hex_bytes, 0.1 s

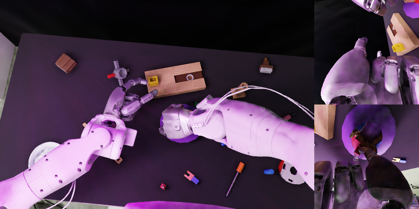R 51 888 168, -7 94 33, 100 8 -2, 6, tips -40 -88 193, -40 -102 194, -24 -78 97, -4 -79 90, 16 -86 80. L -23 787 255, 90 23 38, -43 64 63, 59, tips -51 67 197, -50 138 198, -24 82 99, -5 83 92, 16 87 82. Camera 953, 0 97 26, 100 0 0

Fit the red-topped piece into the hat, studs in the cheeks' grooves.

7F27FA806800800800C9F7D98408227F07CF816800800800800800800800800800800800800800800800604800800800800800800800800800800800800800800800
